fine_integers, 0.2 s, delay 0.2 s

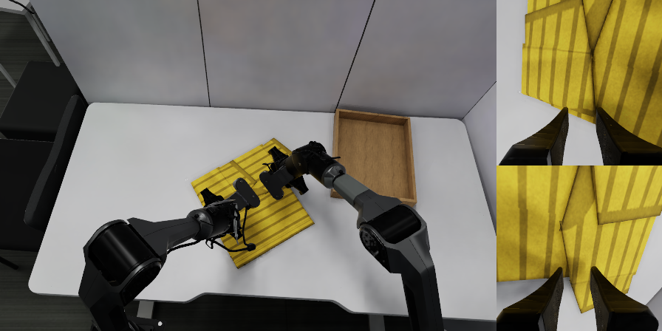R 443 -7 36, 26 24 -94, 66 66 35, 29. L 315 144 55, 40 15 -90, -65 -65 -39, 30. Camera -50 50 960, 49 3 -87, 7 -100 0
44312,-689,3630,11396,27275,4941,2885,31507,14429,5525,-25693,11174,-4585,2985

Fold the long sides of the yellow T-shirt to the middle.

44468,-648,2174,11276,27351,4939,3008,32319,13339,4174,-25612,11652,-4718,3088
